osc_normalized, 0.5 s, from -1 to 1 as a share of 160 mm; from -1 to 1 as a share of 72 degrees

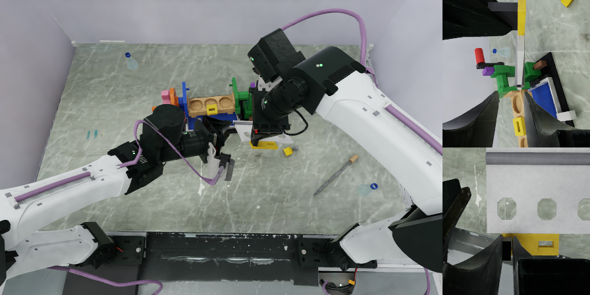R 257 -78 205, 23 25 -94, 10 -97 -24, 10. L 282 -13 180, 34 -88 -34, -53 12 -84, 27. Camera 1 -1 720, 39 1 -92, 1 -100 0

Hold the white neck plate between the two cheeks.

[0.005, -0.002, -0.002, -0.001, 0.000, -0.003, 1.00, -0.002, 0.003, -0.002, 0.000, 0.000, 0.000, 0.42]
